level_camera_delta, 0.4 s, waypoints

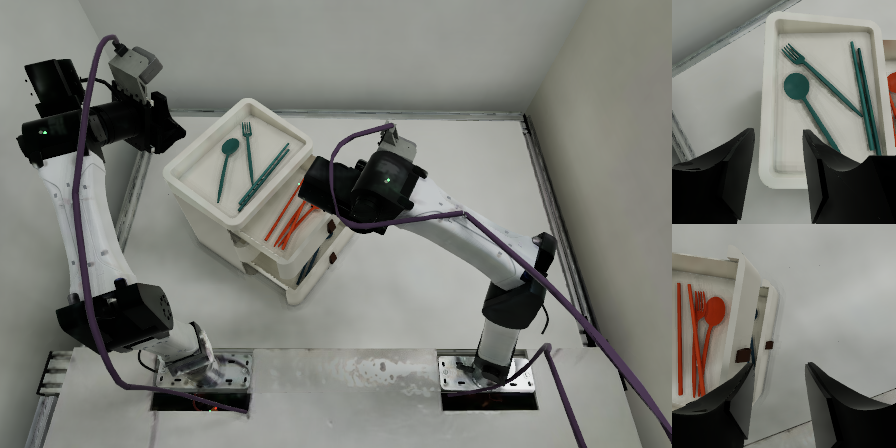R 68 657 415, 18 70 69, 91 15 -39, 39. L -289 573 537, 49 44 75, 83 2 -56, 40. Camera 964, 2 87 50, 100 -2 0

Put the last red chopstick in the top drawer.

R522498490501502497501 L496526495489500502501
